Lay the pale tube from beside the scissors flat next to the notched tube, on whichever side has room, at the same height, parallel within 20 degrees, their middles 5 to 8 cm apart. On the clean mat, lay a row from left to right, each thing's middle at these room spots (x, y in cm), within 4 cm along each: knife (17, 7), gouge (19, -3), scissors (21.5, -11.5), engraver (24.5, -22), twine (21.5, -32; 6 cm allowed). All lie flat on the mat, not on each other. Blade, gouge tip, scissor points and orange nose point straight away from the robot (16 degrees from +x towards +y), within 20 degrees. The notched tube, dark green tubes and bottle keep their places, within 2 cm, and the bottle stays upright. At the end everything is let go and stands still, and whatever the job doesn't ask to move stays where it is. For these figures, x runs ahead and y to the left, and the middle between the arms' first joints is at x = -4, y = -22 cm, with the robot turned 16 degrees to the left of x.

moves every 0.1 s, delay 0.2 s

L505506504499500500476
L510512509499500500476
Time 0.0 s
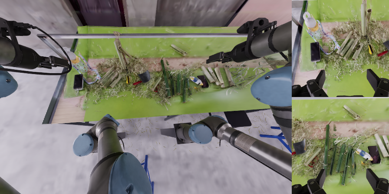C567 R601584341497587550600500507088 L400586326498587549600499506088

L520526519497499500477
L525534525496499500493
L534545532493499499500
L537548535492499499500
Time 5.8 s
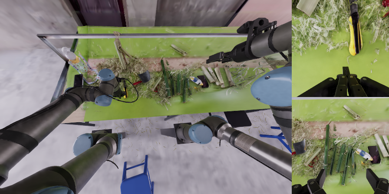C567 R601584341497587550600499507088 L453670318500600500599500510000

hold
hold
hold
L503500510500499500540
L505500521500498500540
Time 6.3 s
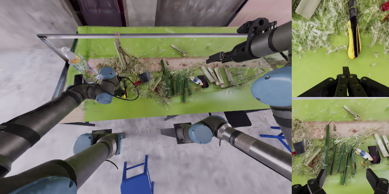C567 R601584341497587550600499507088 L453670321500600500599500511000

L511507540500496500540
L514514551500495500540
L513520547500496499539
L509519534500498499526
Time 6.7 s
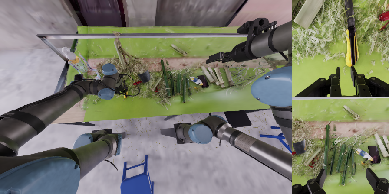C567 R601584341497587550600499507088 L455671330500600500599501514032

L504512515500500500514
L502505507
hold
hold
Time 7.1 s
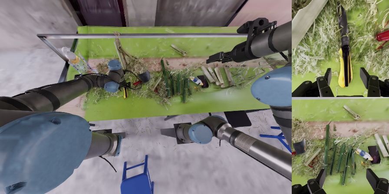C567 R601584341497587550600499507088 L458677341500600500599500516064

hold
L502508499
L503516498
L502522498
L501520498
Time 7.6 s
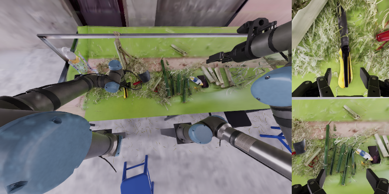C567 R601584341497587550600499507088 L459678342500600500599500516064

L501517499
L501516499
L500511499
L500508499
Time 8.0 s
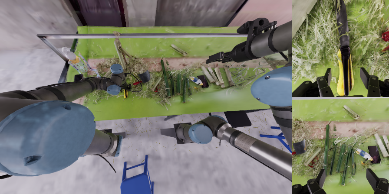C567 R601584341497587550600499507088 L459685341500600500599500516064

L500502499500500499460
L500501499500500499460
L500500499500500499460
L500499500500500500460
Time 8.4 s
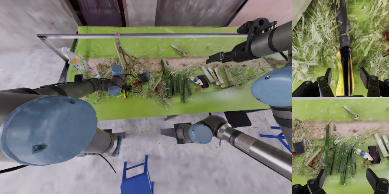C567 R601584341497587550600499507088 L459688341500600500599500516056

L500499500500500500464
L499499500500500500464
L500499500501500500464
hold
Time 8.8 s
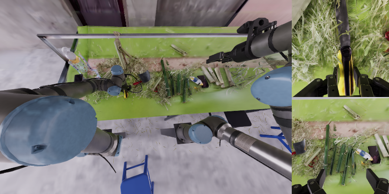C567 R601584341497587550600499507088 L459688341500600500599500516036

hold
hold
hold
L500490500
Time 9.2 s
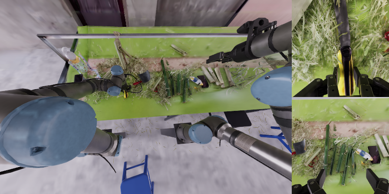C567 R601584341497587550600499507088 L459687341500600500599499516036

L500480500
L497462491
L495453481
L489460457500502500490
L485477440500504500490
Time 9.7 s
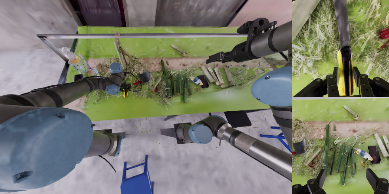C567 R601584341497587550600499507088 L459679339500600500599500516036

L481495424499505500490
L480500423500505500490
L482516430500505500490
L484527441500504500490
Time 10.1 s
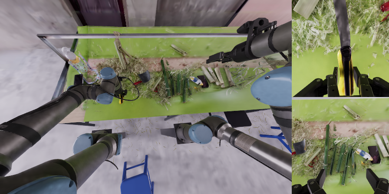C567 R601584341497587550600499507088 L453671317500600500599500512036

L491535464
L495533481
L499526495
L499521497
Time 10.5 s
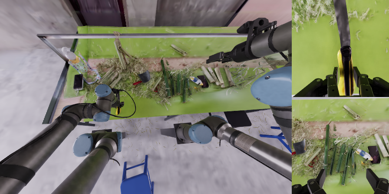C567 R601584341497587550600499507088 L449680299500600500600500507036

L499510500
L499505500
hold
hold
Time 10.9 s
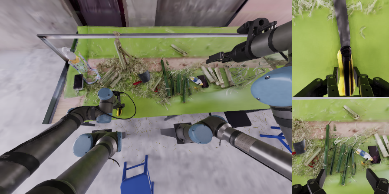C567 R601584341497587550600499507088 L448686298500600500600500507036

hold
L500500500500500500520
L500500500500500500520
L500500500500500500520
L500499500500500500515
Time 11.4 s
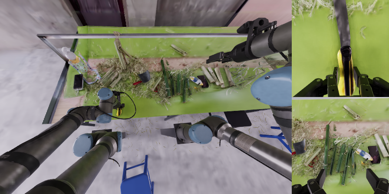C567 R601584341497587550600499507088 L448686298500600500600500507039

L500491500
L500482500
L504467507501501500496
L507457513
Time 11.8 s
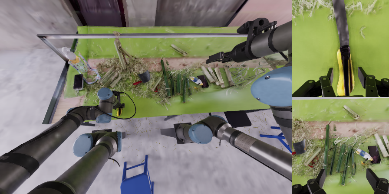C567 R601584341497587550600499507088 L448685297500600499600500507056

L518461531501510500500
L525472544500517500500
L533489558499528500500
L534494562500532500500
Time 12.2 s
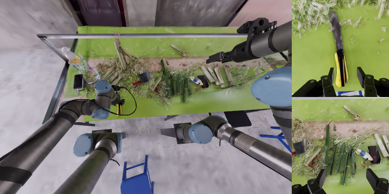C567 R601584341497587550600499507088 L452671304500600500600500501052

L536500564500537500500
L537499563500539500500
L537500564500540501500
L537499564500540500500
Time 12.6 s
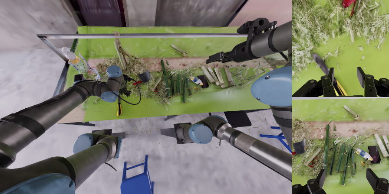C567 R601584341497587550600499507088 L464669327500600500592500461052

L536502563500537500500
L536503563500534500500
L532511556500526500500
L529517550500520500500
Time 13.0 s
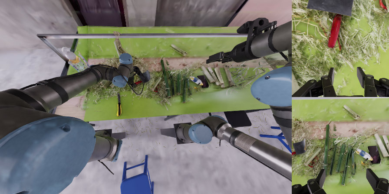C567 R601584341497587550600499507088 L477669350500600500563500423052

L519522533499510500500
L514520522500505500500
L505513508
L503505504
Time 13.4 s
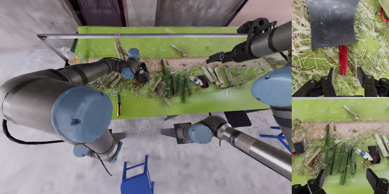C567 R601584341497587550600499507088 L487674366500600500544500410052

hold
hold
hold
hold
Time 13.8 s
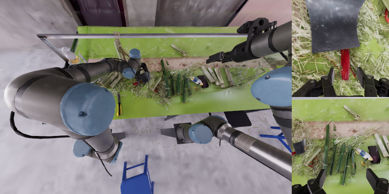C567 R601584341497587550600500507088 L488676368500600500544500410052

L502510499
L503518499
L502523499
L501520500500501500500
L500518500
L500517500
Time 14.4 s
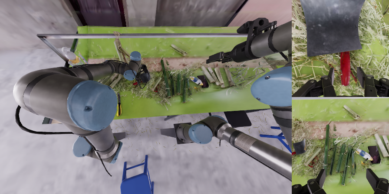C567 R601584341497587550600500507088 L488682368500600500544500410052

L500512499
L500507499
L500502499500500500460
L500501499500500500460
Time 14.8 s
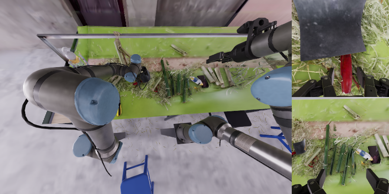C567 R601584341497587550600500507088 L488687368500600500543500410052

L500500499500500500460
L500500499500500500464
L500500499500500500475
L500500499499500500475
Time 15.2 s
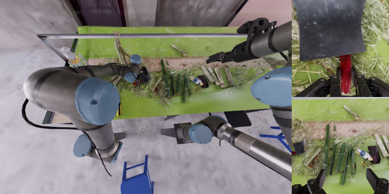C567 R601584341497587550600500507088 L488687368500600500543500410025

L500500499499500500475
hold
hold
hold
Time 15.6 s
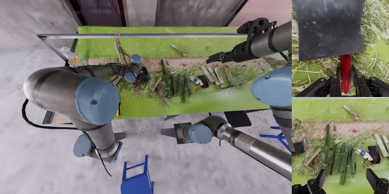C567 R601584341497587550600500507088 L488687367500600500543500410025

L491497496
L482495491
L462494482
L451495477
L454490466501497500490
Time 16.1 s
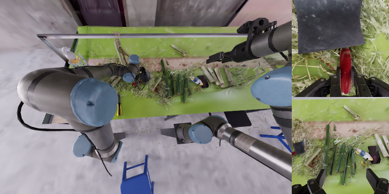C567 R601584341497587550600500507088 L484687365500600499543499410025

L469485459501495500490
L487475445501479500490
L495471435500465500490
L502473428500450500490
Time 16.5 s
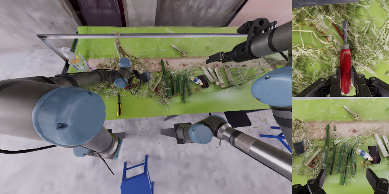C567 R601584341497587550600500507088 L470683353500600500548500412025

L503480428500448500490
L503491427500446500490
L502496424500447500490
L502508428500455500490
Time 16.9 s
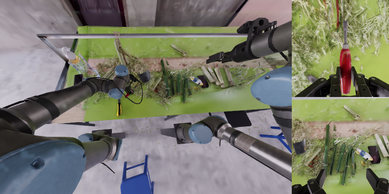C567 R601584341497587550600500507088 L470675328500600500588500453025

L502515433500464500490
L501524456500482500490
L501527474500492500490
L500524493
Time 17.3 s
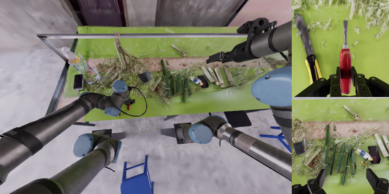C567 R601584341497587550600500507088 L470678302500600500600500504025

L500520496
L500509500
L500504499
hold
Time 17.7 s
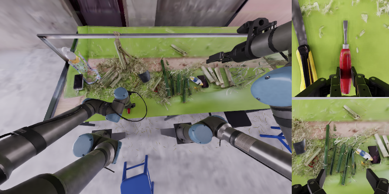C567 R601584341497587550600500507088 L470686298500600500600500508025

hold
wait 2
L500500500500500500520
L500500500500500500520
L500500500500500500520
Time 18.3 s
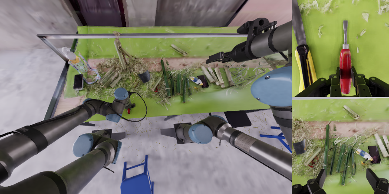C567 R601584341497587550600500507088 L470686298500600500600500508025

L500499500500500500513
L500489500
L500479500
L505460506501501500513
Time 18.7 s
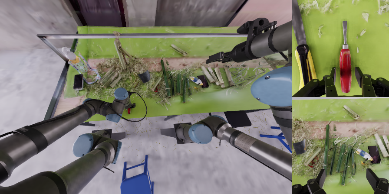C567 R601584341497587550600500507088 L470686298500600499600500508045

L510450511501502500513
L526455527501506500512
L539469539500510500500
L552487551500515500500
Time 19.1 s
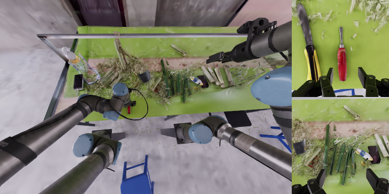C567 R601584341497587550600500507088 L473673300500600500600500506057

L555493555500517500500
L557499557500519500500
L557499558500520500500
L557500556500520501500
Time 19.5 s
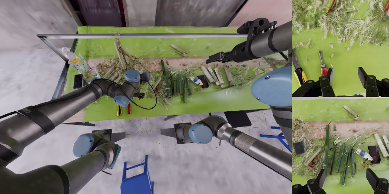C567 R601584341497587550600500507088 L491667318500600500599500488058

L557500556500520501500
L557500556500519500500
L557501557500518500500
L554506553500514500500
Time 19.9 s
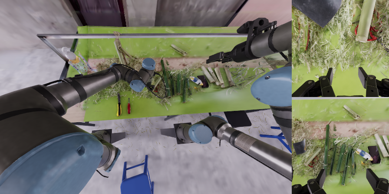C567 R601584341497587550600500507088 L511666338500600500593500464058

L550511549500511500500
L535515535499506500500
L524516524499503500500
L510511510
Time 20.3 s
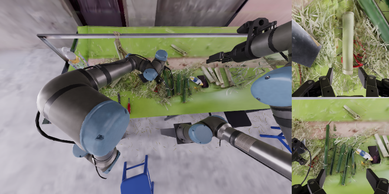C567 R601584341497587550600500507088 L530668357500600500586500449058

L505506504
hold
hold
hold
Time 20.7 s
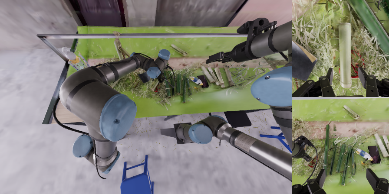C567 R601584341497587550600500507088 L535672361500600500585500447058

hold
L502511499500499500500
L503522498
L503528497500498500500
L501526498
L500522499
L500520500
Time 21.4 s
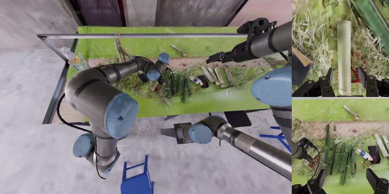C567 R601584341497587550600500507088 L535678360500600500586500449058

L500513500
L500507500
L500502500500500500460
L500501500500500500460
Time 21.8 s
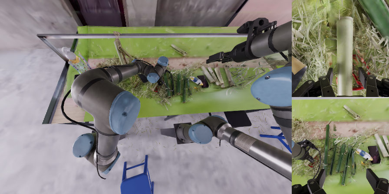C567 R601584341497587550600500507088 L536684360500600500586500449058

L500500500500500500460
L500500499500500500460
L500500499500500500468
L500500500500500500468
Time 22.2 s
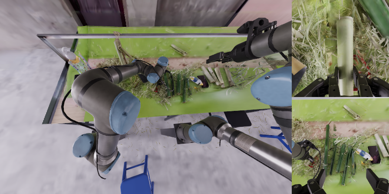C567 R601584341497587550600500507088 L536684360500600500586500449032

L500500500500500500468
hold
L500490500
L500481500
L499460500
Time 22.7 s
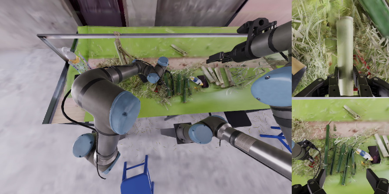C567 R601584341497587550600500507088 L536685360500600500586500449032

L500447501
L487444502
L474451502
L449471502
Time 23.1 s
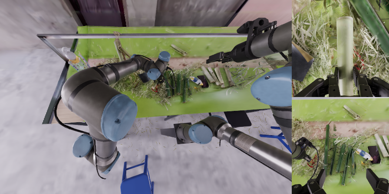C567 R601584341497587550600500507088 L535672360500600499586500449032

L436485501501499500490
L424498502
L424498502502498499490
L423499502
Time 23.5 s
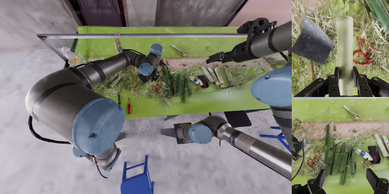C567 R601584341497587550600500507088 L517662360500600500586500449032

L423499501
L423499501501499500490
L423500501501498500490
L423500502502498499490
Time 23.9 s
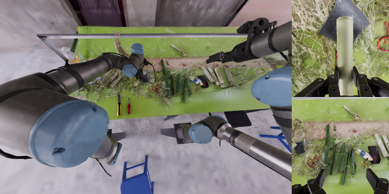C567 R601584341497587550600500507088 L490663360501600501587500451032

L423500502
L429509501
L435517501501499500490
L456536501
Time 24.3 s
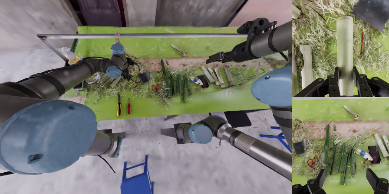C567 R601584341497587550600499507088 L462663361502600502588500452032

L473547501
L492546501
L496536500
L499522501
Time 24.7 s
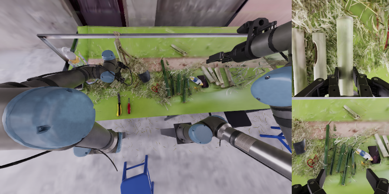C567 R601584341497587550600499507088 L447676361501600503588500453032

L499517500
L499508501
L500504500
hold
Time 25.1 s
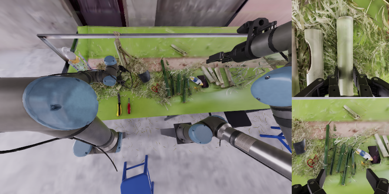C567 R601584341497587550600499507088 L447685361501600503588500453032

hold
R504507504499499500487 L500500501500499500516
R509514507498497500487 L500500501500499500516
R518531515496492500487 L499499501500500500516
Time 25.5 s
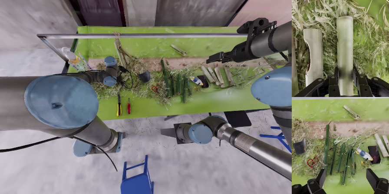C567 R601584341497587550600499507088 L447685361501600503588500453032

R524541519494489499500 L499499500500500500511
R532553526491483498500 L500491500
R535557527489480497500 L500482501
R537561529487476496500 L499465501
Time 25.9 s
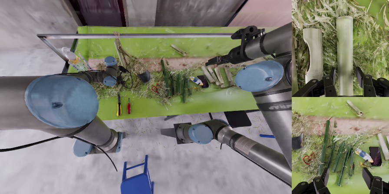C567 R608595347493589544598499517075 L447685361502600503588500453048

R537559529487475495500 L498455500
R537558529487474494500 L490443496500500500540
R537559529488474493500 L482438492500500500540
R536560528488474492500 L468440486499500501539
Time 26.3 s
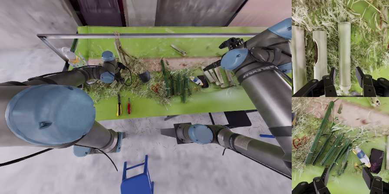C567 R621616357487596526589499545075 L446673360502600503589500454048

R536562528489474491500 L461445482499500501527
R534563526491476491500 L457457480498500501514
R533565525492478491500 L460463481
R528561521494483492500 L469475486
